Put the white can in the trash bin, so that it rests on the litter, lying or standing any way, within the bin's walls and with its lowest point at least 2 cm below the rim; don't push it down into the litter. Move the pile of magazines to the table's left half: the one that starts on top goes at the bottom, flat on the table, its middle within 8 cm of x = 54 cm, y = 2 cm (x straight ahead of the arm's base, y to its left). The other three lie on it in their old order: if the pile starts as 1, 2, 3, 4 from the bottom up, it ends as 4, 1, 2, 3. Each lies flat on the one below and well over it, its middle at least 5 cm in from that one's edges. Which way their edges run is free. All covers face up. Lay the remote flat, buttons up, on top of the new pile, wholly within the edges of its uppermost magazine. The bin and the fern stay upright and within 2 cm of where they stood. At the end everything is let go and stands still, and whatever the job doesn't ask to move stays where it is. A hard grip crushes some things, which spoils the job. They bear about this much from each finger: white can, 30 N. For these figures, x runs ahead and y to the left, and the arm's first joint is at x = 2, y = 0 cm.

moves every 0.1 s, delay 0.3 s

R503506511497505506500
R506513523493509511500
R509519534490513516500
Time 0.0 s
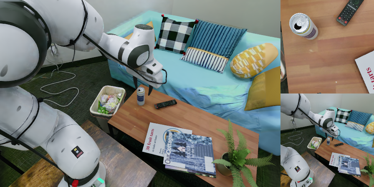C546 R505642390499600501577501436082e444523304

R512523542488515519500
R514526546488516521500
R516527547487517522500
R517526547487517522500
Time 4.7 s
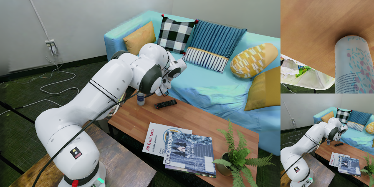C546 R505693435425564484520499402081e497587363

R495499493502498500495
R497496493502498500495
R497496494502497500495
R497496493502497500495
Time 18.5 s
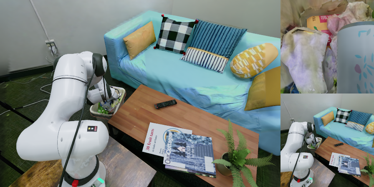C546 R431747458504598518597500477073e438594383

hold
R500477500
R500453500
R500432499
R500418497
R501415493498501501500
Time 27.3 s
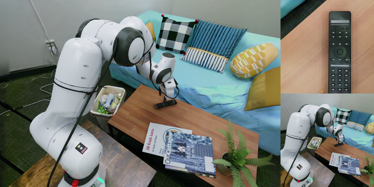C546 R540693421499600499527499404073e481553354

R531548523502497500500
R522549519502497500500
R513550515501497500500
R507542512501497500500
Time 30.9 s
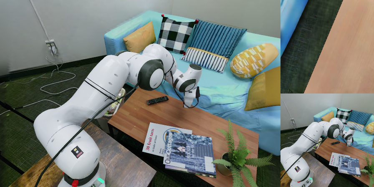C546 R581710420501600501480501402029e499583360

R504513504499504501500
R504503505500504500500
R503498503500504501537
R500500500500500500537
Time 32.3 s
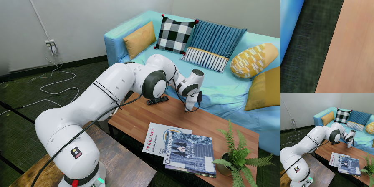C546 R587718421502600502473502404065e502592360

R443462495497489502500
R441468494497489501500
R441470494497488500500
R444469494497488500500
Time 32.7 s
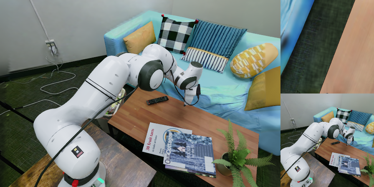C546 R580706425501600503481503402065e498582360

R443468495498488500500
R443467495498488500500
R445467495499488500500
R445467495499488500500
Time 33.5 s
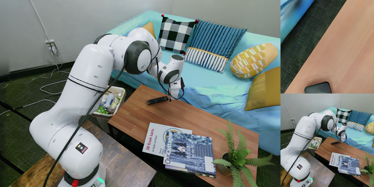C546 R552699430500600501503501400065e486565361

R450469494499488500500
R462472492499491499500
R467474491499492499500
R471476491499493499500
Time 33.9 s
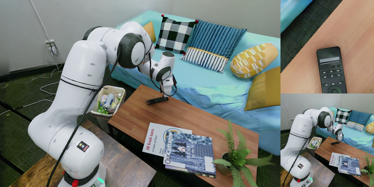C546 R539696432499600501514501401069e480559360

R473477491499493499500
R475478492499494499500
R478479492499495499500
R481479491499496499500
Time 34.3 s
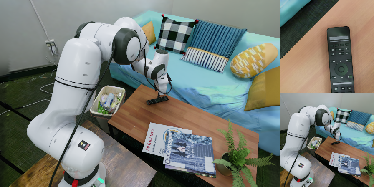C546 R530693433499600500521501402070e476555359

R483480491499496499500
R484480491500496499500
R484480491500496499500
R485480491500496499500
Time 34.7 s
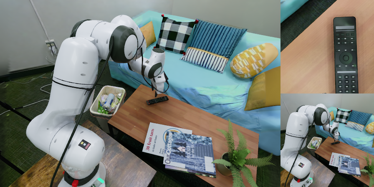C546 R525692434499600500525500403070e475553359

R488481491499497499500
R490482490
R492482490
R493483490
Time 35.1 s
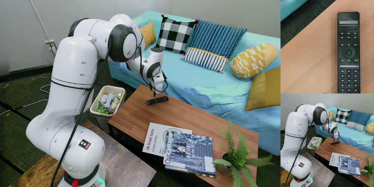C546 R523691434499600500528501404070e474552358

R493483490
R493483490
R493483491
R495486493
R497490496
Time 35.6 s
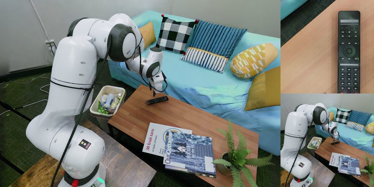C546 R522691434499600500529500404070e473551358

R499495498
hold
R501502501
R501503501
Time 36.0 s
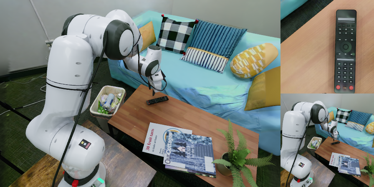C546 R521686432500600500530500405070e472548355

R502503502
R502503502
R502503502
R502503502
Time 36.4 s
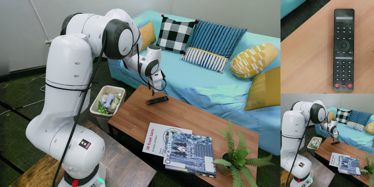C546 R520686431499600499529500404070e472547354

R502503502
R502503502
R502502503
R502501503
R502501503
R502500501
hold
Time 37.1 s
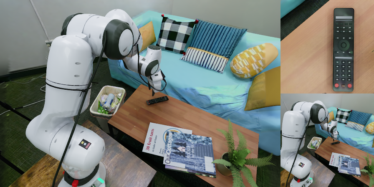C546 R520687431499600499529499404070e472548355

hold
hold
hold
hold
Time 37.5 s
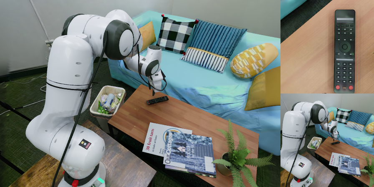C546 R521687432500600499529499404070e472549355

R507512503
R516524506
R521532508
R526539511
R530543514502499500500
R530540515503498500500
R530541516504498500500
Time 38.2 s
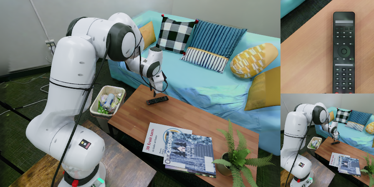C546 R524692433500600498529498404070e474552358

R529542517504498501500
R525538517504498501500
R516539515504498501500
R507540513504498502500
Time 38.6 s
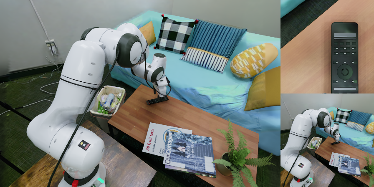C546 R532703434501600497529496404070e478562364

R502532511505498502500
R500524510505499502500
R501513508505499502494
R502505508505499502494
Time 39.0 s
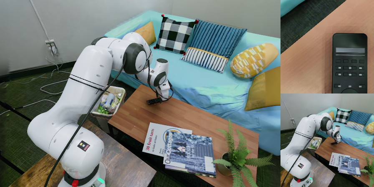C546 R536714436502600496530496405070e482572367

R501501507505500502488
R501500506505500502488
R500501505504500502488
R499502505504500503488
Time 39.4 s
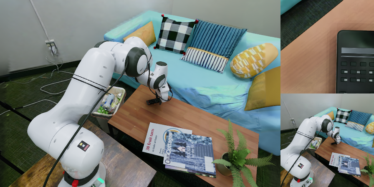C546 R536718437502600496530496405062e483576369

R499502503504500502488
R500502502503500502488
R500502501502499501488
R499502500501499500494
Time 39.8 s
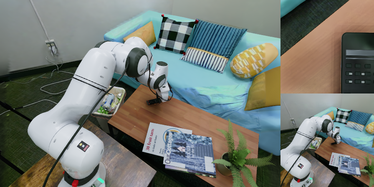C546 R536718438501600498530498405044e484576368

R498502499500500500494
R505481497500500500494
R511459494500500500504
R511460494
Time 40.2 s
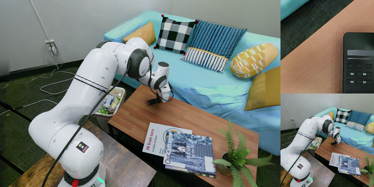C546 R537718439500600501531501405043e485576367

R507463493
R500474490
R494483490497500501500
R493488490497500501500
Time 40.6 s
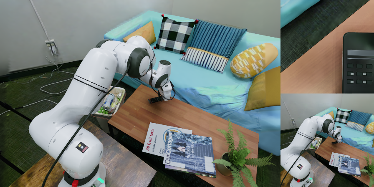C546 R540713440501600503531502405043e485574366

R493488491497500501500
R495488493497500501500
R497489495
R499493497
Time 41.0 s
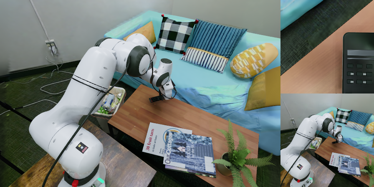C546 R541711439501600502530502405043e485571365

R501498498
R502502498
R502503499
R502503500
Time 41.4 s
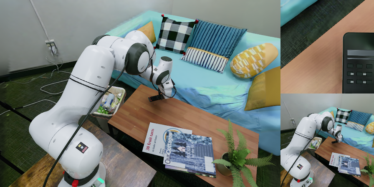C546 R539707437499600501531501405043e484569364

R502502502
R502502502
R502502502
R502502502
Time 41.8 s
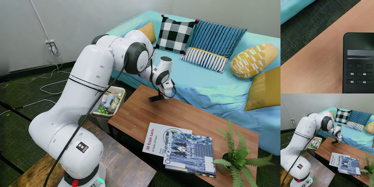C546 R539707436499600500531500405043e484568364

R502502502
R502502502
R502502502
R502502502
R502502502
R502502503
R502502502
R502501502
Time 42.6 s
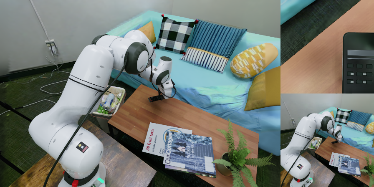C546 R539707436500600500530500405043e484568364

hold
hold
R514499495500505500500
R528499489500511500500
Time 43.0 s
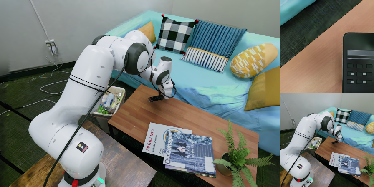C546 R539708437500600500530500405043e484569365

R533499486500513500500
R538499484501515501500
R539499484501517503500
R534499486501516503500
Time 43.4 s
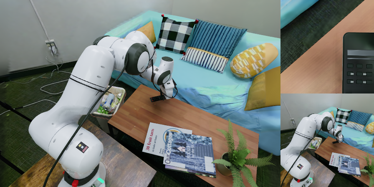C546 R544707436502600500525499403043e485570364

R535499487501516504500
R536499487501517504500
R532499489501516504500
R534500488501517504500
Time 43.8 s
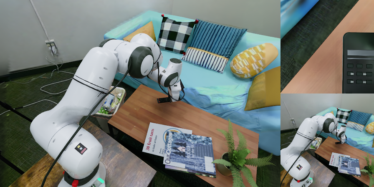C546 R557707430503600499510499401043e489572363

R536500488502517504500
R533500489502516504500
R535502488502516503500
R537503488502517503500
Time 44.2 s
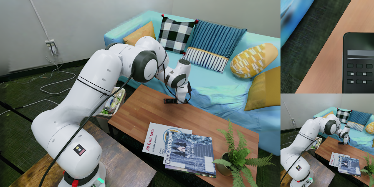C546 R569706425503600499494499400043e493575362

R530504491502515504500
R523517494502511504500
R516530497502508504500
R508534501502505504500
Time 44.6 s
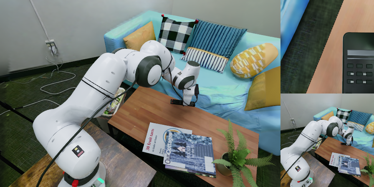C546 R581706421504600499479500402043e497580360

R503534503502503504500
R500525504502502503500
R500516505503502503500
R500507505503502503523
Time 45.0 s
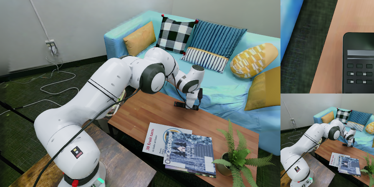C546 R586712418503600498472499404043e501587360

R500502505503502503523
R499501503503502503514
R497501502503502504500
R497502500503502504500
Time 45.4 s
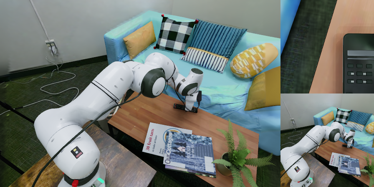C546 R587718419503600498472499404058e501592360

R496502500503502504500
R496502500502501503500
R496479500501499503500
R497457501
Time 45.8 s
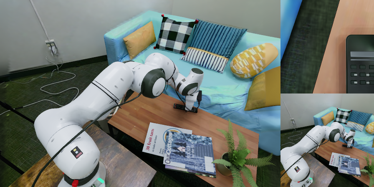C546 R587717419503600499470500404065e502592360

R495448498501494502500
R493446492501489501500
R488461483500483501500
R483478476499478501500
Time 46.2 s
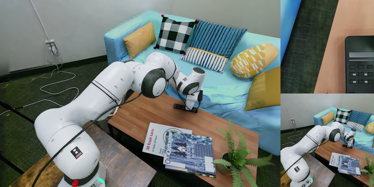C546 R587714420501600500470500405065e502591359

R480490472498475501500
R481495472498473500500
R483495473499472499505
R484493474499471499505
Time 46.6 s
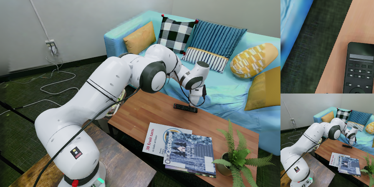C546 R587704418500600501484501401065e501582357

R484491475500471499500
R484490475500471499500
R484490475500471498500
R484490475500471498500
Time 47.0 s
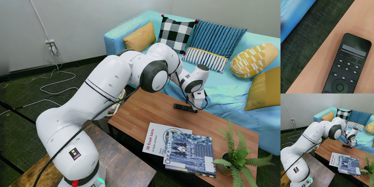C546 R585705412499600500510501401070e502578355

R484490476500471498500
R483490476500471498500
R484490476500471498506
R484491476500471498506
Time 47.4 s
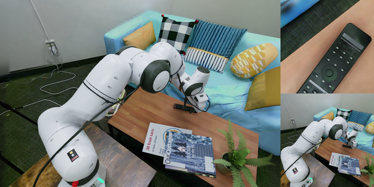C546 R583705407498600501536501407070e503574351

R484491476500471498500
R484491476500471498500
R484491476500471497500
R485490476500471497500
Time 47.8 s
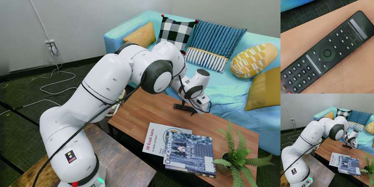C546 R581705401498600501559502420075e504570348

R484490476500471497500
R484490476500471498500
R484490476500471498505
R485490477500471498505
